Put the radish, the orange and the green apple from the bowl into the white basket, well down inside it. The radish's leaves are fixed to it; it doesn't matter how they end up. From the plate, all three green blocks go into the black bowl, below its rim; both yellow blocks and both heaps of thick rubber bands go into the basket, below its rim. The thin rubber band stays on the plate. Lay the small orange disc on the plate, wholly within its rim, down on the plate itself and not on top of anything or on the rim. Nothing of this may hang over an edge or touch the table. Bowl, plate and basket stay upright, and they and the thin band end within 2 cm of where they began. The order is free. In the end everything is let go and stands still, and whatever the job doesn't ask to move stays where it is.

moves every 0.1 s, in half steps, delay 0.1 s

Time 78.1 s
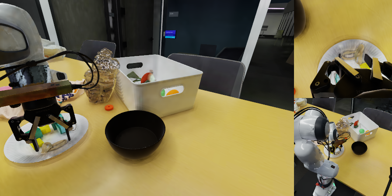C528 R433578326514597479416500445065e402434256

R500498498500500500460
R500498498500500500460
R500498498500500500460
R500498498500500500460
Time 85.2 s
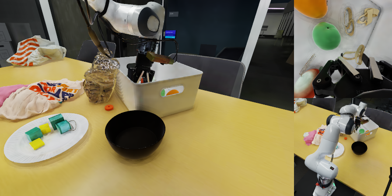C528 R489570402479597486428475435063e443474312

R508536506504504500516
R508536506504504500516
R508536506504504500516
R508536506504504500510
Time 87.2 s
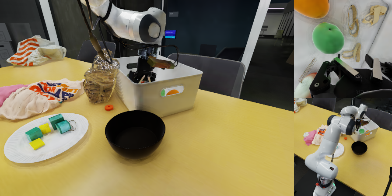C528 R490574403479597489428477435079e444475312

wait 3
R502468500
R502438500
R500402498
R498376492498502498500
R495352488498502496500
R493340486
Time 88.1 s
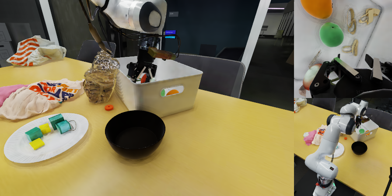C528 R491560405480598491427479435079e443472310

R489336479498502494500
R484338473498502492500
R465358446497502490494
R443376421497502490494
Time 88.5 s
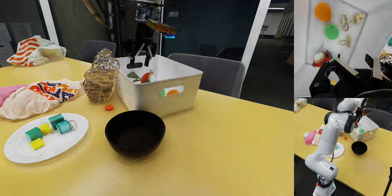C528 R489534403484599494426484434075e438461303

R418416388498502492494
R398450363498502492500
R388486352497502490500
R379512347499504490500
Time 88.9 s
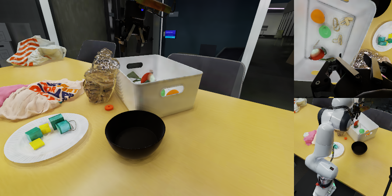C528 R479525392486599495426486434071e430449292

R373534351499504488500
R372548355501504488500
R370560367503502488495
R373566375505502488495
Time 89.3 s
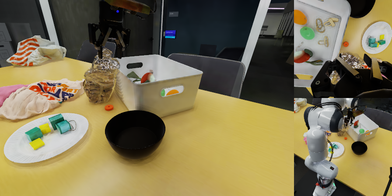C528 R462531377489599495425489434070e417439275

R375572387505504488495
R378576395505504488500
R380578403505504488500
R381578409507504490500
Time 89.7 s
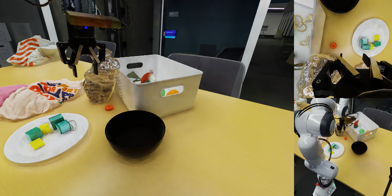C528 R443543364494600496425493434066e407435262

R383578412507504490500
R383576416508504492500
R412576431508504494500
R441574447506506496500
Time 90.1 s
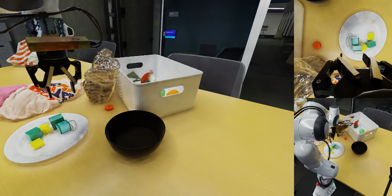C528 R426556354499600498425498434066e401434254

R472548466506506498500
R489526479504506500500
R495506490
R496498494
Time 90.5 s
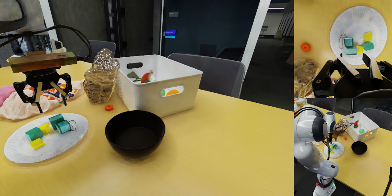C528 R423562351500600499425500434066e400434253

R496496496
R496496494
R496496494
R496496494
R496496494
R496496494
R496496494
R496496494
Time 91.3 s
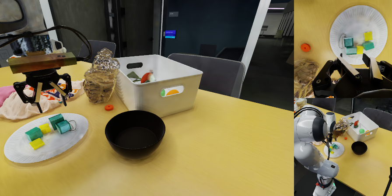C528 R423562351500600500424500435066e400434252

R498496494
R498498496
hold
hold
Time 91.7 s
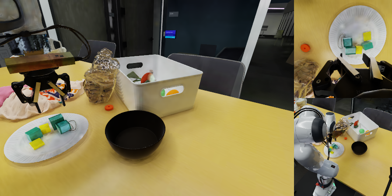C528 R422562350500600500423500436066e399434251

hold
hold
hold
R500526504500494500500
R498554506500490500500
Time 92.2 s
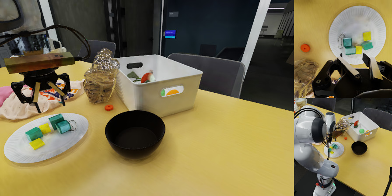C528 R422563350500600501423501436066e400434252

R498566504498490500500
R500570504496492500500
R504562504496492500500
R504552506496492500500
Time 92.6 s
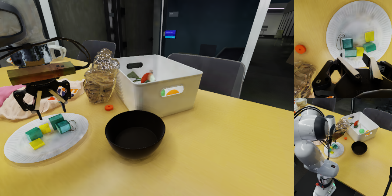C528 R421570350500600502424501435066e401434256

R506536506498492500500
R506522506498492498500
R506514506498492498460
R506510504498492498460
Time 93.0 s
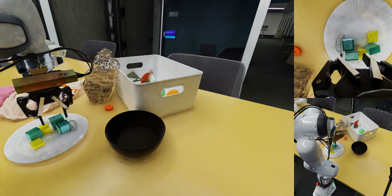C528 R421573350499600501424500435063e403434260

R506508504498492498460
R506508504498492498460
R506508504498492498460
R506508504498492498461
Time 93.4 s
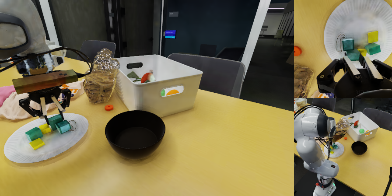C528 R421573350499600501424500435040e403434260

R506508504498492498461
R506508504498494498461
R504508504
R504508504
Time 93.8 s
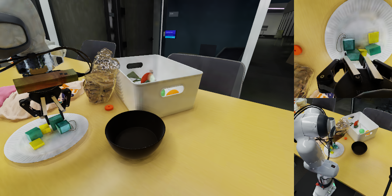C528 R422573350500600501425501433040e403434260

R504508504
R504508504
R504494500
R504478498
R502462496
R502446494
R502428492
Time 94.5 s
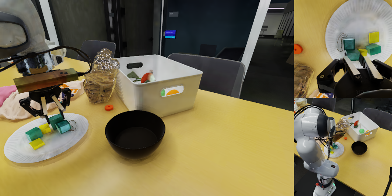C528 R422572351500600501426501433040e402434258

R501414490
R501428490
R499446488
R497466488
